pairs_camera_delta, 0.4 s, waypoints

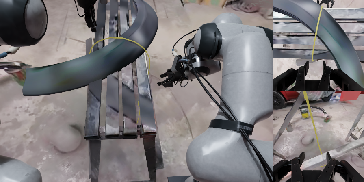R 143 -66 1192, -78 20 60, 30 -72 63, 66. L -197 -296 911, 7 60 80, 8 79 -60, 44. Camera 1605, 3 -63 -78

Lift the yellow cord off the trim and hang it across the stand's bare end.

R: position x=-7 y=+5 z=+26 rotation rx=+3.4 ry=-4.6 rz=+2.7 grip=+1 | L: position x=+7 y=-11 z=+13 rotation rx=-1.5 ry=+2.5 rz=+4.2 grip=+1
